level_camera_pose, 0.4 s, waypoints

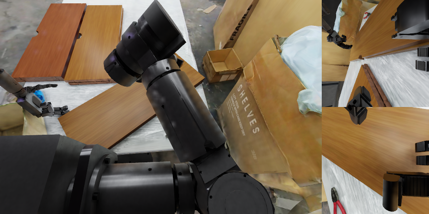R 26 613 517, -52 79 -33, -68 -61 -41, 124, tips -62 -29 152, -102 -168 146, -79 -191 142, -6 -90 63. L -541 649 373, 72 23 65, 23 81 -55, 122, tips -61 50 146, -92 187 128, -70 213 122, -11 105 32. Camera 758, 2 90 44, 100 -2 0
R506653379448579467432439459124t500500500i500500500m500500500r500500500 L365662343572523565523581445122t500500500i500500500m500500500r500500500

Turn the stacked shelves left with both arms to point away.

R519654356440578483420439502124t501500500 L365662343573523565523581445124m500499500
